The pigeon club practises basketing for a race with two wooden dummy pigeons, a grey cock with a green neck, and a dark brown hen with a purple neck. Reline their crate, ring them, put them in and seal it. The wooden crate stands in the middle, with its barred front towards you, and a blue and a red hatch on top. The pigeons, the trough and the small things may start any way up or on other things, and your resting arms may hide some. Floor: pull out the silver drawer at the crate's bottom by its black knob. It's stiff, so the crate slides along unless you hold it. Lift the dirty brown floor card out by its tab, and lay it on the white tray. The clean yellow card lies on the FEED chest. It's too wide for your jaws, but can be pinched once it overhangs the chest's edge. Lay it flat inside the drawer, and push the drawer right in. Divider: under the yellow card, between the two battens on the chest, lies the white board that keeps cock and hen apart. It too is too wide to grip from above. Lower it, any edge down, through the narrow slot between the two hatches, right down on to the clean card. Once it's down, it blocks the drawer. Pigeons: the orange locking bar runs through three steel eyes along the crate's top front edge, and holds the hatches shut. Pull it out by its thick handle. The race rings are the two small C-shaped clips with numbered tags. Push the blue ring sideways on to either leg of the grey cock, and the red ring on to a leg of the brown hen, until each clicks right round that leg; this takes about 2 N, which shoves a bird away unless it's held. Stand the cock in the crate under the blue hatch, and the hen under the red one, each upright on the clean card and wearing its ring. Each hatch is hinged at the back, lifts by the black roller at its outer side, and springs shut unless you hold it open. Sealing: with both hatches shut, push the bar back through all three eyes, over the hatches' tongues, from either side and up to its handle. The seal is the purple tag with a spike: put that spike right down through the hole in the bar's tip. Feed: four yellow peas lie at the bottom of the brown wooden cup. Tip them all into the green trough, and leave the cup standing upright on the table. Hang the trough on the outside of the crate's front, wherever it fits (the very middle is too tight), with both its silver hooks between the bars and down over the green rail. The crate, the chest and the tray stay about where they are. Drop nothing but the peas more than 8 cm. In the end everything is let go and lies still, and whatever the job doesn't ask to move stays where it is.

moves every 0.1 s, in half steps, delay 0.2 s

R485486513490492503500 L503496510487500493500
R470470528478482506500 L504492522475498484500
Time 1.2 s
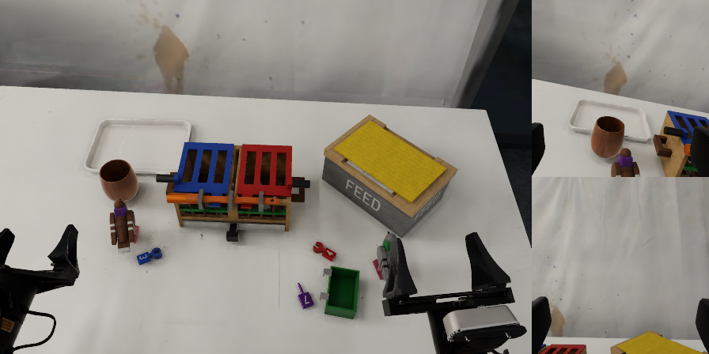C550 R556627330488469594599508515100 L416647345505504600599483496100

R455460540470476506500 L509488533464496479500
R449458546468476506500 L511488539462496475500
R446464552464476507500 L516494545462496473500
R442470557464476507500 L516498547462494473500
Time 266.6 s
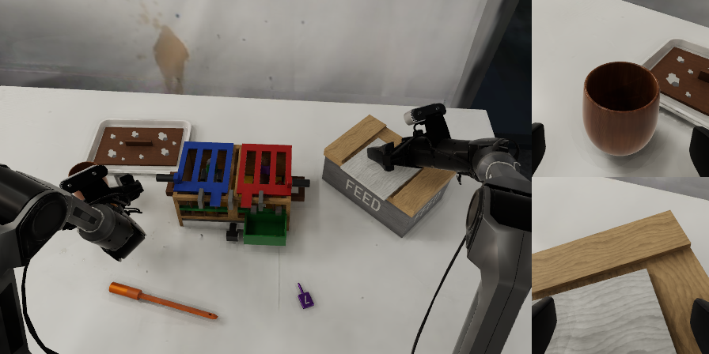C550 R564676416448558563584521550092 L412686395448541575582500557099

R488516479
R484514475
R482508475
R488506481
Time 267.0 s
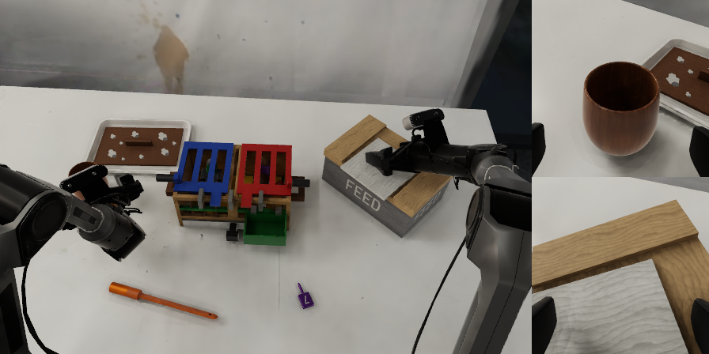C550 R563678413447558563584522550092 L412686395448541575582500557099

R487506483
R487508483
R486508481
R484510479
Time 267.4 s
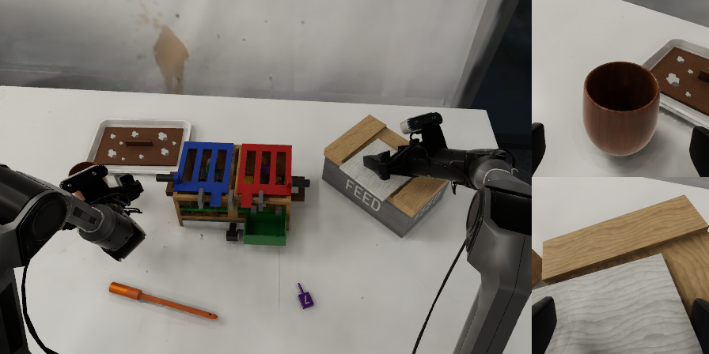C550 R561678411448557563584521550092 L412686395448541575582500557099

R484510479
R484512479
R487510483
R491508489
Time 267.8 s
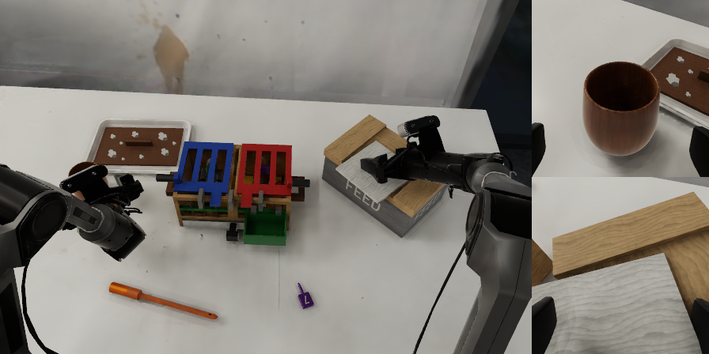C550 R559678409448557563584521550092 L412686395448541575582500557099

R495508492
R495508492
R497508492
R497508492
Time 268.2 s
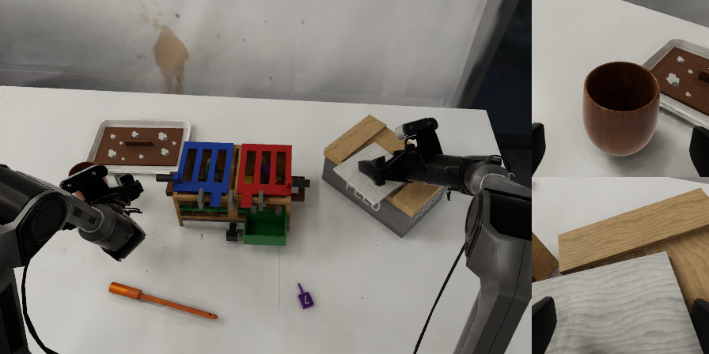C550 R559678408448557563584521550092 L412686395448541575582500557099

R497506492
R498506494
R498506494
R496508494
R498508494
R498506494
R498506494
R497508492
R498506494
R496508494
R502484500 L508490497499504484500
R506462506 L516480497500506470500
R508444493499502492460 L526476496501508458500
R504436480499504486460 L526476496500508454500
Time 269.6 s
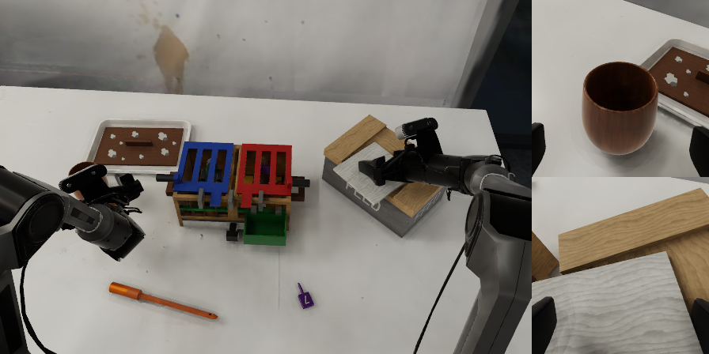C550 R559676409448558563584521550092 L413684395452544575583495556099

R502452454500506474467 L528474496500510454500
R501472434499510464486 L530472496500510454500
R498492428501512458495 L532470496498512454500
R499500434503510456500 L532470496498512454500
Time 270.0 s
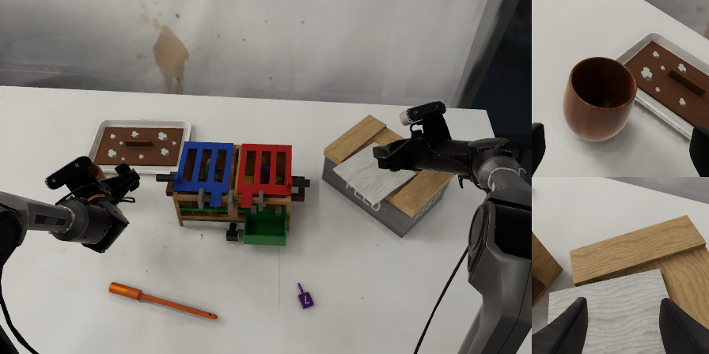C550 R560666404457562565587511547045 L417679394467554577581474553099

R502504446506508453500 L534468495498514454500
R504506452508508453500 L536466495498514454500
R505508458510506453500 L540464493496516454500
R503510462513504455500 L540460493496516454500
